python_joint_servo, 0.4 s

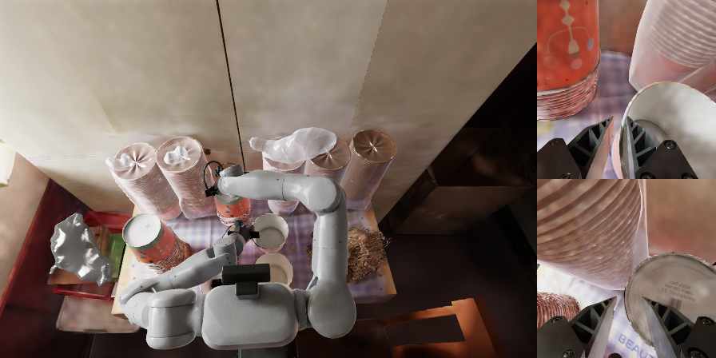R joints 19 -82 -27 -84 154 25 -33, 493 141 279, 37 38 -85, 48 -86 -17, 26. L joints 72 -48 -29 -121 -80 15 53, 385 9 127, 68 -34 -65, -19 -94 30, 13. Camera -92 -45 1283, 53 -2 -85, -6 -100 -1
right.servo_j([0.339, -1.431, -0.473, -1.462, 2.684, 0.433, -0.581])
right.gripper.move(0.026)
left.servo_j([1.260, -0.845, -0.514, -2.119, -1.393, 0.264, 0.926])
left.gripper.move(0.013)

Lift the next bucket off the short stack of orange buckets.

right.servo_j([0.327, -1.455, -0.482, -1.437, 2.675, 0.439, -0.581])
left.servo_j([1.232, -0.838, -0.560, -2.204, -1.470, 0.317, 1.010])
left.gripper.move(0.026)
